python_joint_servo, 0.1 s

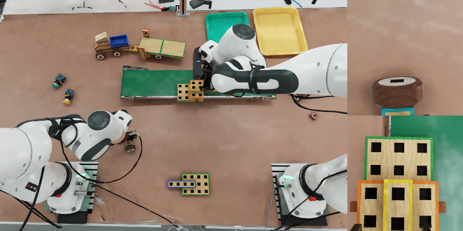R joints 38 10 6 -126 15 146 -57, 405 -89 182, 0 27 -96, 100 -1 0, 54. L joints -22 -12 -43 -172 -24 162 -58, 167 273 65, 2 2 -100, 29 -96 -2, 56. Camera -22 4 1024, 31 4 -95, 1 -100 -4
right.servo_j([0.662, 0.172, 0.108, -2.208, 0.260, 2.553, -0.995])
right.gripper.move(0.054)
left.servo_j([-0.388, -0.207, -0.744, -3.000, -0.419, 2.822, -1.010])
left.gripper.move(0.056)

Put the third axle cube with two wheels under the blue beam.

right.servo_j([0.662, 0.172, 0.108, -2.208, 0.260, 2.554, -0.995])
left.servo_j([-0.312, -0.085, -0.784, -2.986, -0.323, 2.919, -1.103])
left.gripper.move(0.057)
